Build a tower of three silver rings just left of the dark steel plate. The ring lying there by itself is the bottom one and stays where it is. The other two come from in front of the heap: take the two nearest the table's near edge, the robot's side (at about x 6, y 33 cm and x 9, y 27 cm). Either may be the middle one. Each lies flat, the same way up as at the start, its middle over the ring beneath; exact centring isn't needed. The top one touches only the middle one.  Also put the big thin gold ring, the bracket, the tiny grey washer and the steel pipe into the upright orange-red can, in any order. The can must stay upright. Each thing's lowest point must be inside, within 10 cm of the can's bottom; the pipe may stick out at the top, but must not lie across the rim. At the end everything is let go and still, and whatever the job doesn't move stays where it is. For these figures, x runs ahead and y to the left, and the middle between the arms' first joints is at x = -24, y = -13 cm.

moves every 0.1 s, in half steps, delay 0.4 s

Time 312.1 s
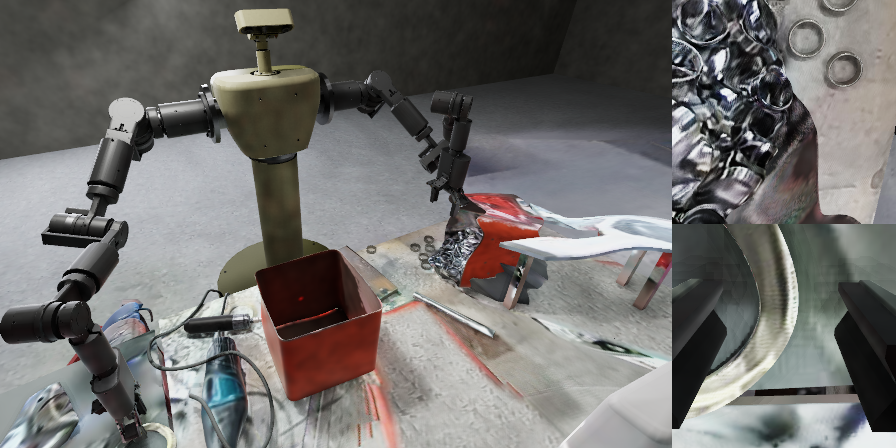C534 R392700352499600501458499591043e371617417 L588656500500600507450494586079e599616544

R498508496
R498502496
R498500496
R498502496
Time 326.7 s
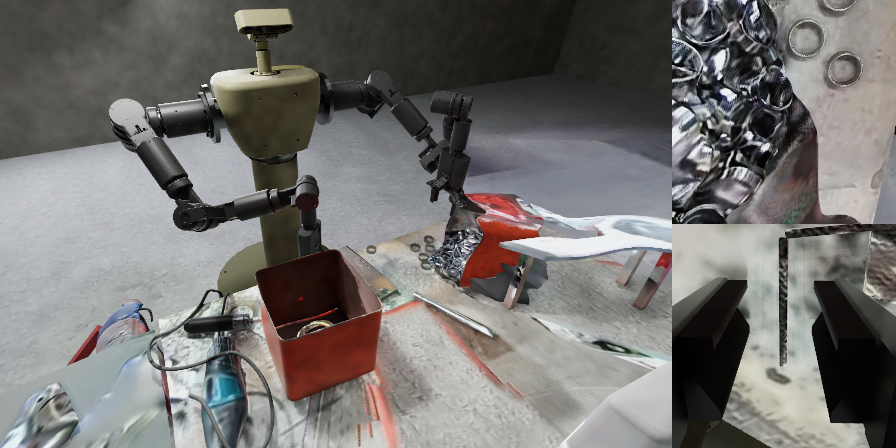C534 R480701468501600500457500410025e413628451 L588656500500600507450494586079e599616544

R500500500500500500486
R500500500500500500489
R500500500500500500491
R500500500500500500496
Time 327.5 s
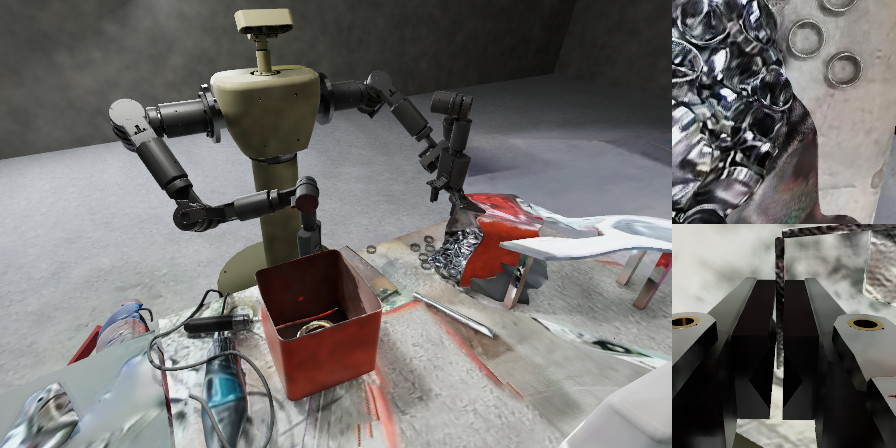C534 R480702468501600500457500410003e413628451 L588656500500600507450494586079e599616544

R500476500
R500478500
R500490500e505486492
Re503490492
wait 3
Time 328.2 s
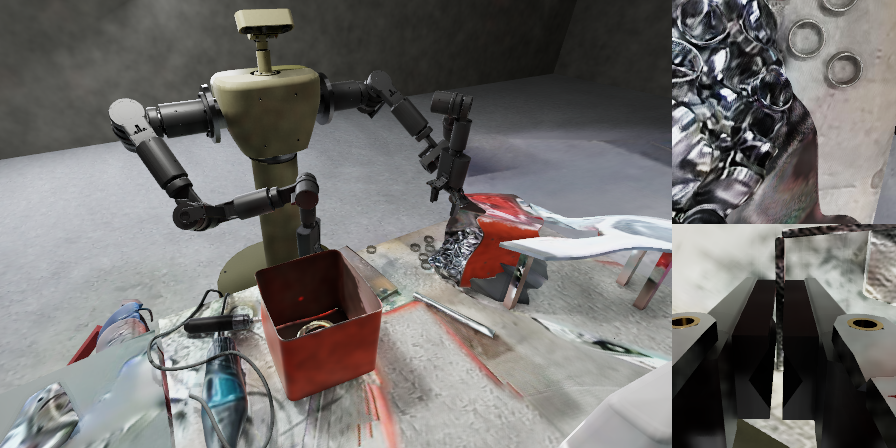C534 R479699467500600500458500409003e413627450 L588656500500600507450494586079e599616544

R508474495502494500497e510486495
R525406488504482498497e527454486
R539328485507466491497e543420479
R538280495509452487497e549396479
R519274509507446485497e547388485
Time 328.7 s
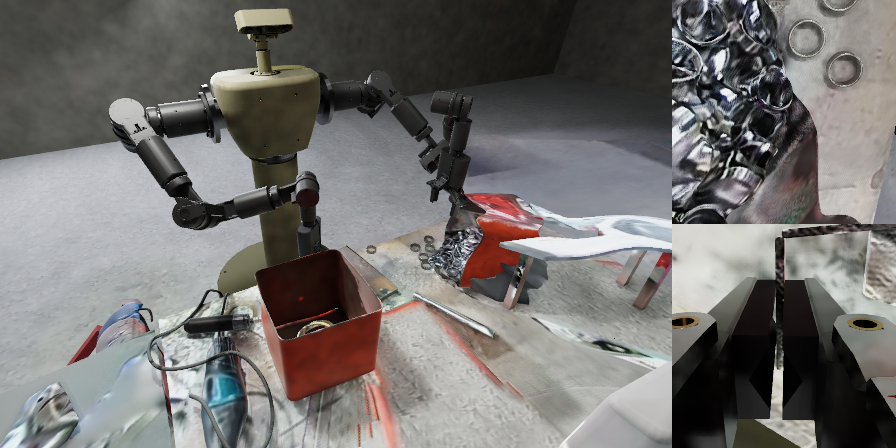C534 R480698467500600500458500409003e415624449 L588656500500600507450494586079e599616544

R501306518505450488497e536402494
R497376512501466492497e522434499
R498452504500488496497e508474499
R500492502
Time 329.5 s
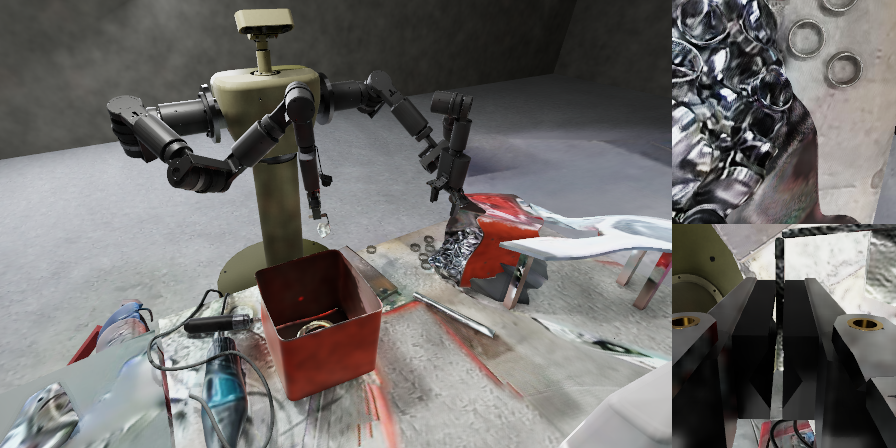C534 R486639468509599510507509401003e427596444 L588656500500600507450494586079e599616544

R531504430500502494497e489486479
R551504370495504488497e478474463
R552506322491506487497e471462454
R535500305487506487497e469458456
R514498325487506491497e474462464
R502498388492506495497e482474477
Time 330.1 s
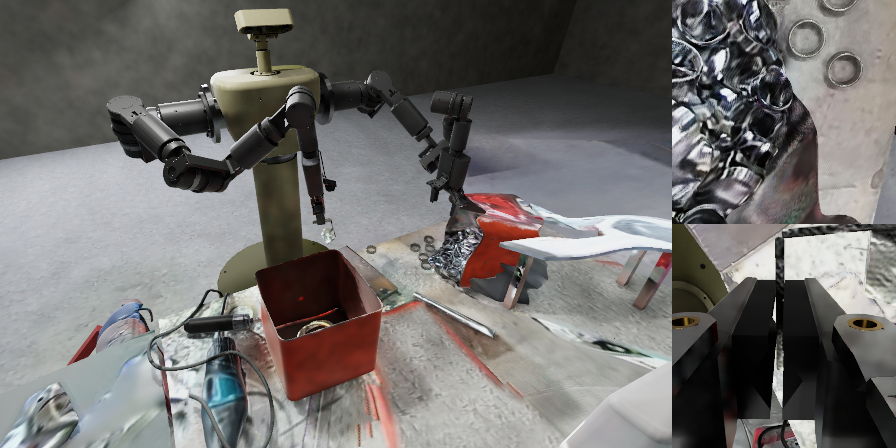C534 R491640458512599509508508401003e425594442 L588656500500600507450494586079e599616544

R499498458e491490491
R500500494
hold
hold
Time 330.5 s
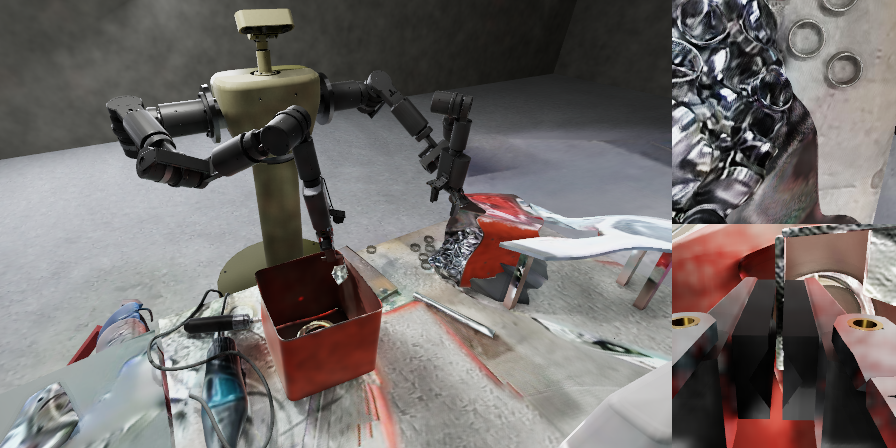C534 R496640420520598501504500400003e419587433 L588656500500600507450494586079e599616544

hold
R493534488500496504497e496512498
R471620462497488510497e481550491
R436712442495480518497e463594486
R400758445496474526497e451610493
R389740465498474524497e452602499
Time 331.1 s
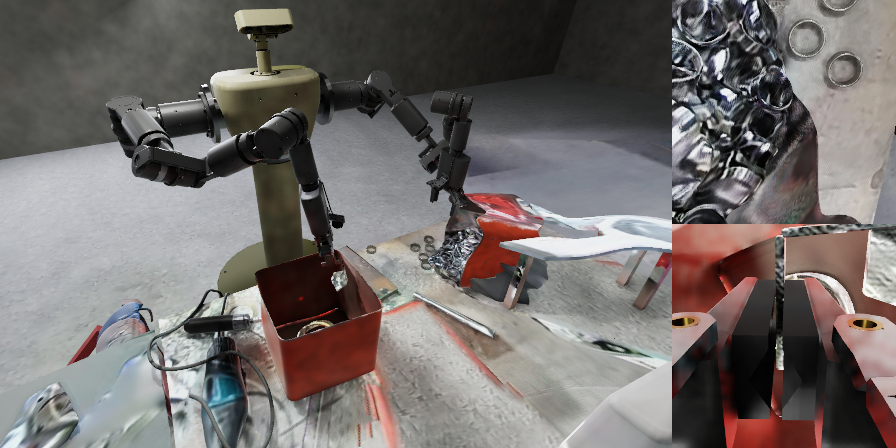C534 R497641417520598500504499400003e417588432 L588656500500600507450494586079e599616544

R417658486499482516497e462568503
R464562496499494508497e486526501
R494508498
hold
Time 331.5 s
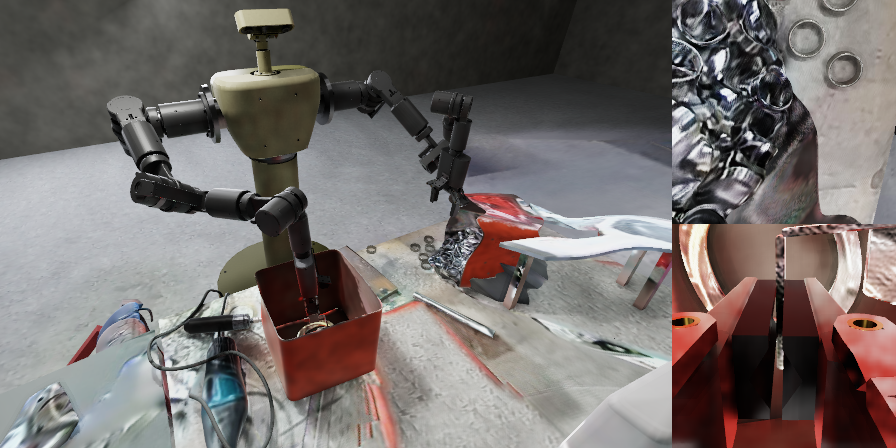C534 R482685407506600498522497403003e411603431 L588656500500600507450494586079e599616544

hold
hold
R500500500500500500531
R500500500500500500531
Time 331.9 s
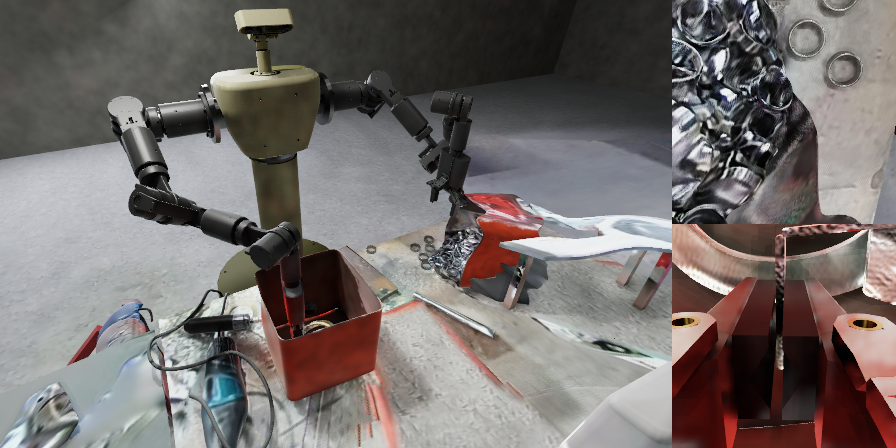C534 R473699405500600498527498404003e407611431 L588656500500600507450494586079e599616544

R500500500500500500525
R500502500500500500507
hold
hold
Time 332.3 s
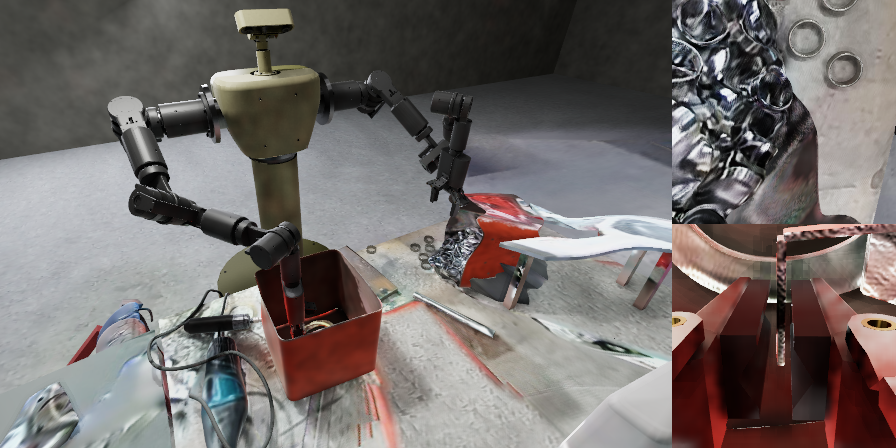C534 R473699405500600498527498404017e407611431 L588656500500600507450494586079e599616544

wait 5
R514464501500492496500e502486494
R544374505499472490500e513448487
R567284516497448486500e529406484
R562242530491436487500e531384490
R539266541489440489500e524394496
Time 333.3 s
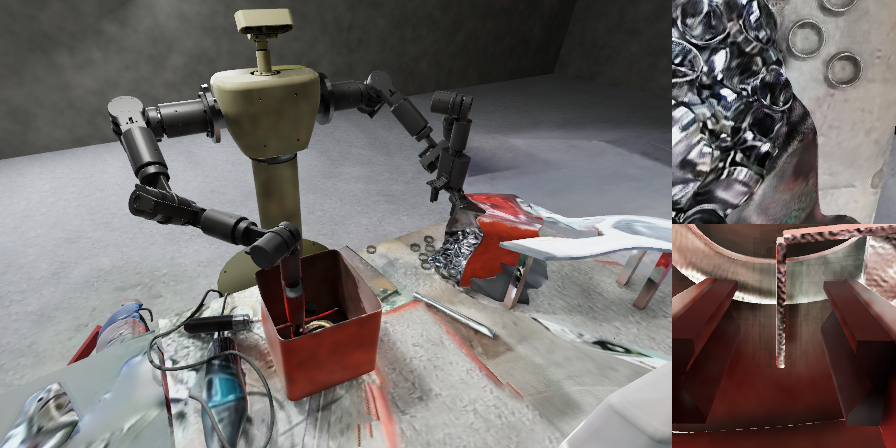C534 R474698405501600498528498404032e408609430 L588656500500600507450494586079e599616544

R516344531491462493500e512428499
R505440512496486496500e502472500
R500490502
hold
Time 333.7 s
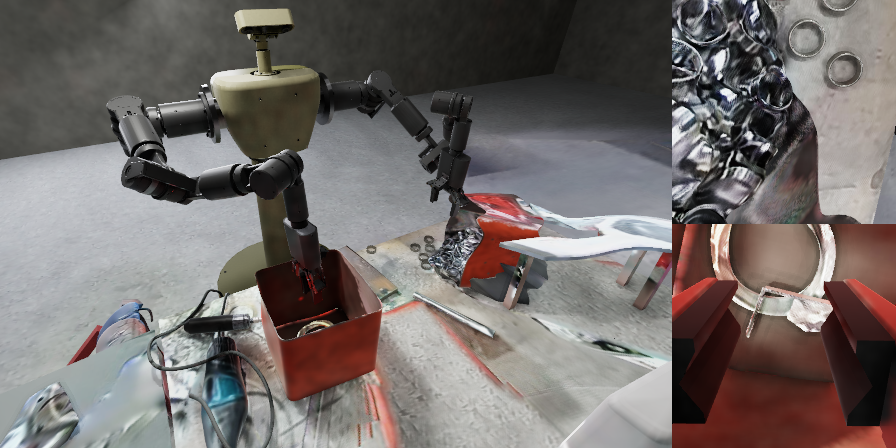C534 R486653410511599497563490423032e412593428 L588656500500600507450494586079e599616544

hold
hold
R497502518500490502500e502504502
R486508565499460508500e507514508
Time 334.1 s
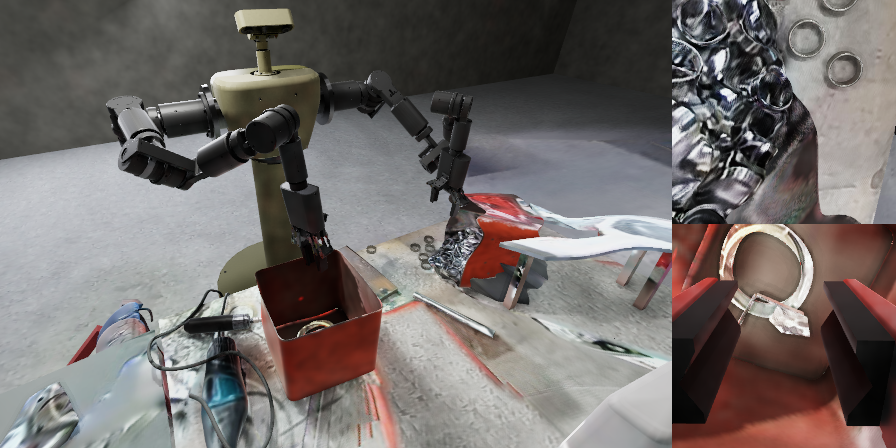C534 R488639414515599496571486431032e414585428 L588656500500600507450494586079e599616544

R469514612497428516500e513526513
R449518638497410520500e515532519
R435518633497406520500e513534519
R433516605497418518500e511530515
R454510563499450512500e507518510
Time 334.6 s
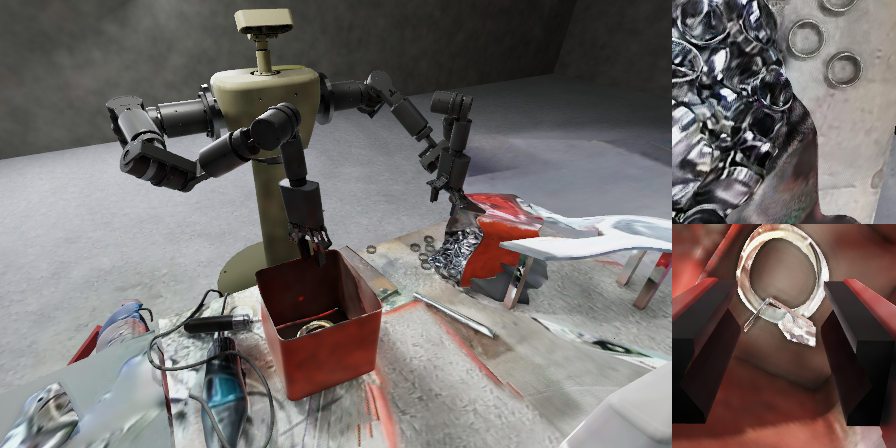C534 R485640422511599497585489448032e414587429 L588656500500600507450494586079e599616544

R482504523500482504500e502508504
R498500504
hold
hold
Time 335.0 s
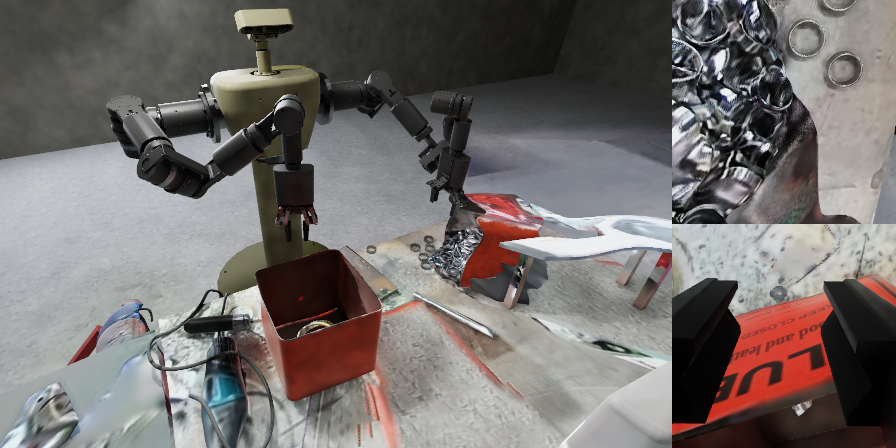C534 R473644448498600498600502509032e417593433 L588656500500600507450494586079e599616544

hold
R501520492500498498500e494514496
R508570471498490496500e475548492
R509626451496484494500e457584491
R498662446494478494500e439608494
R485668453490474495500e432610503
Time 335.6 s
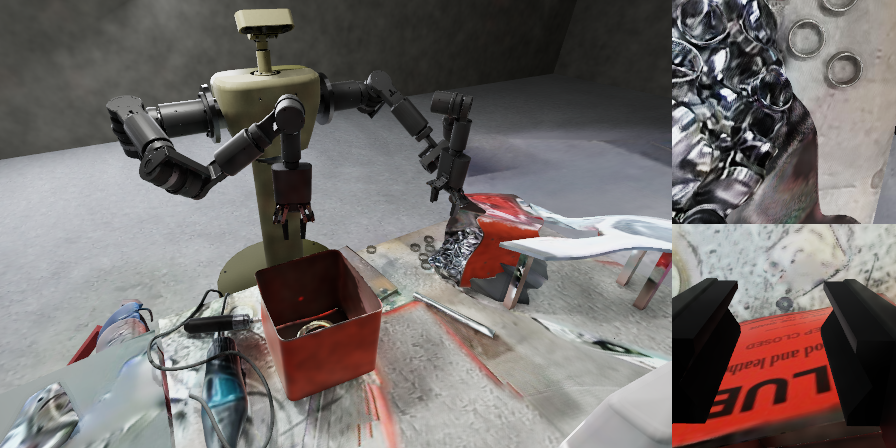C534 R472645449497600498599503514032e416596433 L588656500500600507450494586079e599616544

R476644466490476497500e437592510
R479592483494484500500e458556509
R490536495e486520505
R500506500
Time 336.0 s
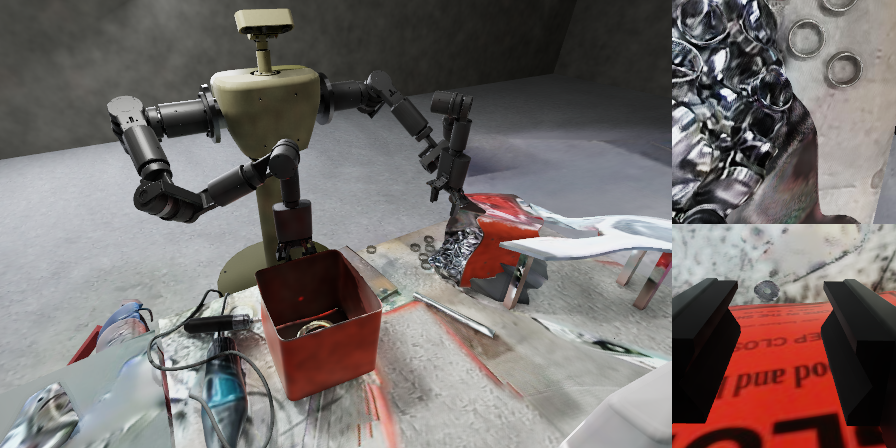C534 R473672440503600494596499529032e408611432 L588656500500600507450494586079e599616544

hold
hold
hold
hold
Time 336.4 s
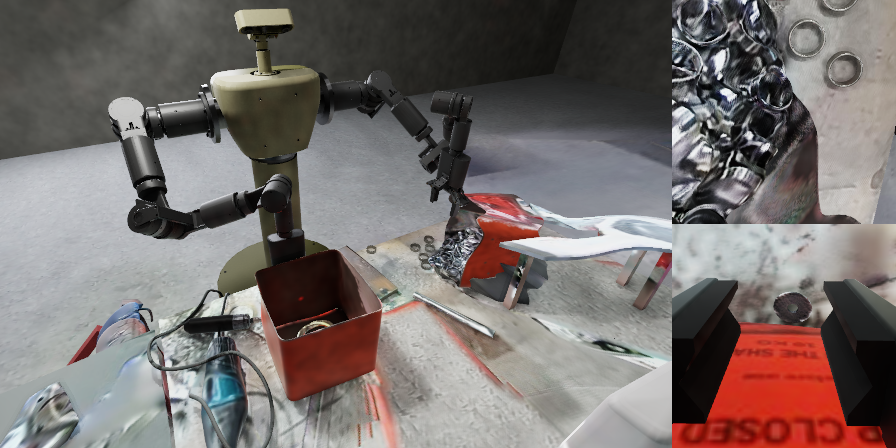C534 R469689436503599490592501538032e400623433 L588656500500600507450494586079e599616544

R502512496
R506522496
R506522496
R504520496500498500500
R504518496
R504516496
R504516496
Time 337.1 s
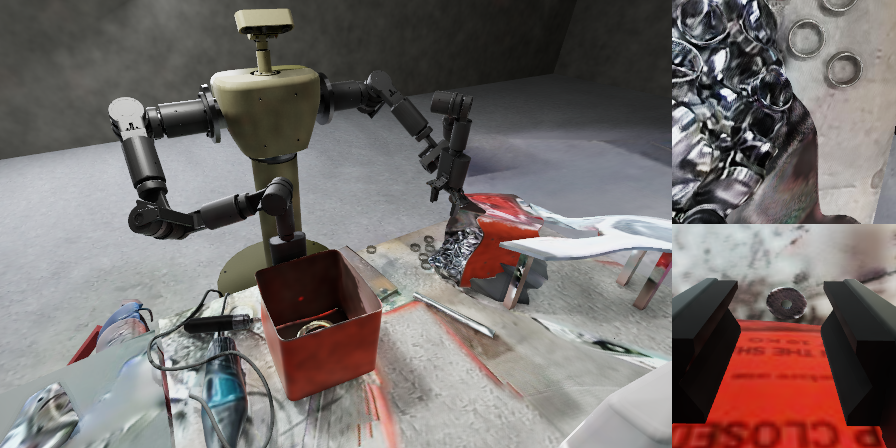C534 R470691435504599490592500538032e400623434 L588656500500600507450494586079e599616544

R504514498500498500500
R504512498
R502510498
R502510498
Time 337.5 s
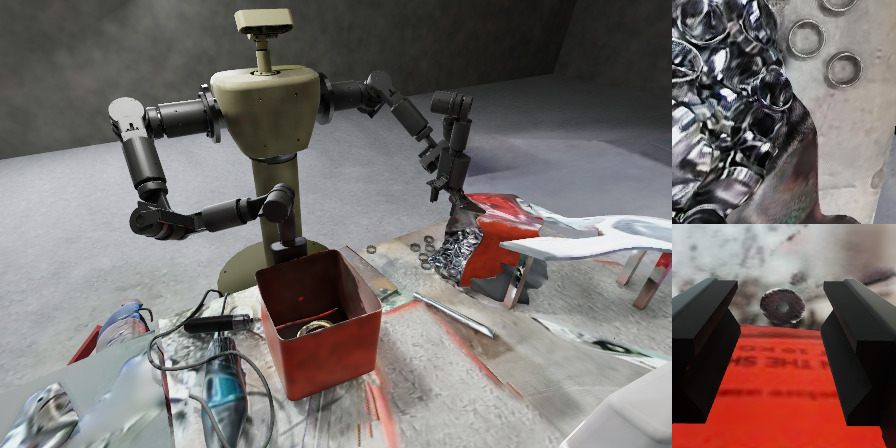C534 R471695434504599490592500539032e399624434 L588656500500600507450494586079e599616544

R502510498
R502508498
R502506500
R500506500
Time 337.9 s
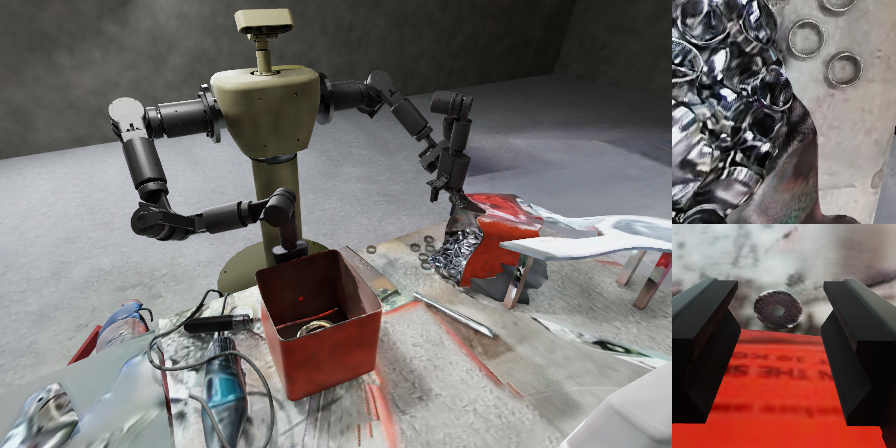C534 R472697434504599490592500540032e399625435 L588656500500600507450494586079e599616544

R500506500
R500506498
R502504498
R502504500
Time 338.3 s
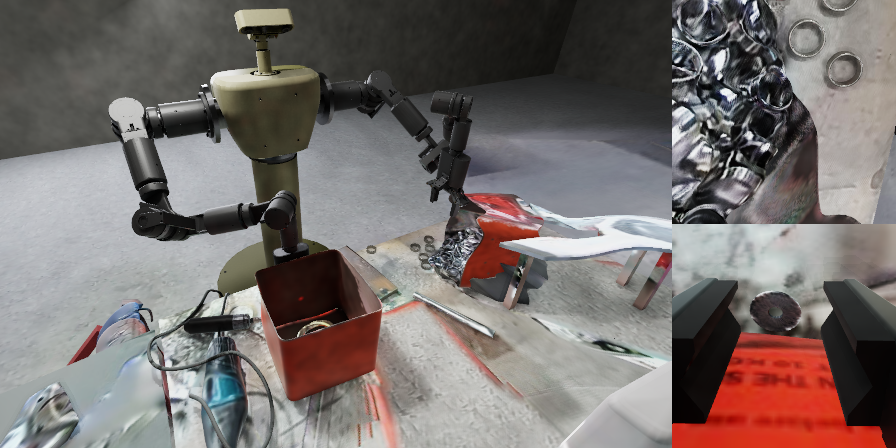C534 R472699433504599490592500540032e400625435 L588656500500600507450494586079e599616544

R500506500
R500506498
R500504498
R500504500
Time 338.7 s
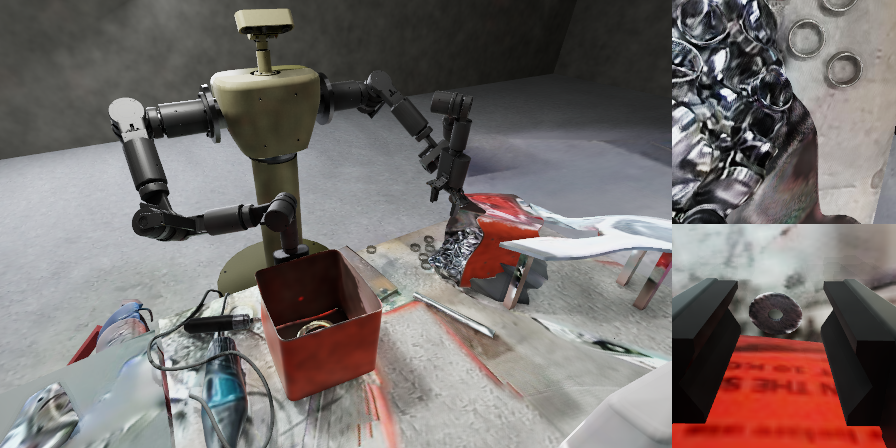C534 R472700433504599490592500540032e399626435 L588656500500600507450494586079e599616544

R500504500
R500504500
R500504498
R500506498
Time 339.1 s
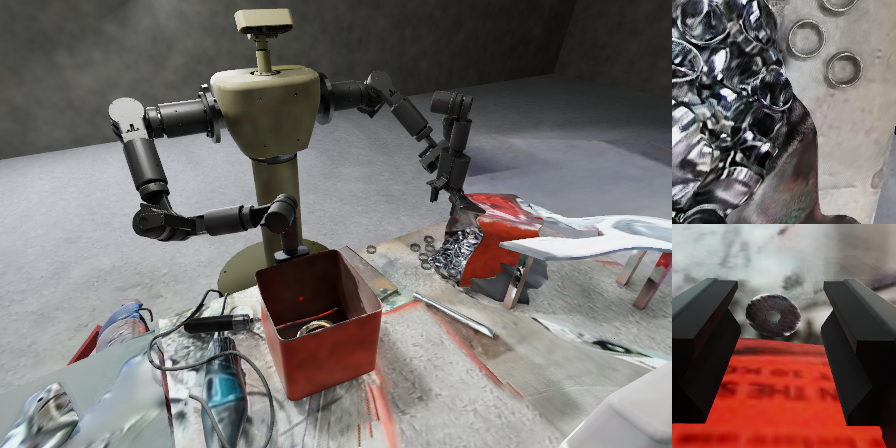C534 R472701433504599490592500540032e399626436 L588656500500600507450494586079e599616544

R502504500
hold
hold
hold
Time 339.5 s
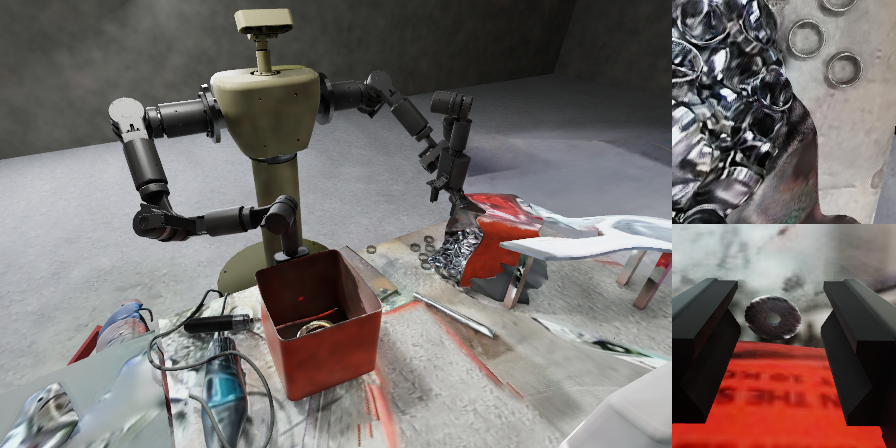C534 R472702433504599490592500540032e399626436 L588656500500600507450494586079e599616544

hold
R498502498502498500500
R500502496
R500502496
R500502496502500502500
R500502496
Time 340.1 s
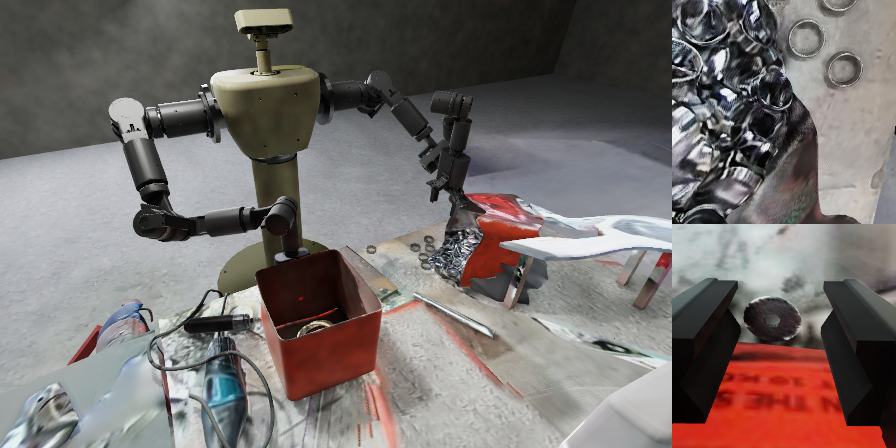C534 R473702433504599490592500540032e399626436 L588656500500600507450494586079e599616544

R500502496
R500502496502500500500
R500504498
R500504498
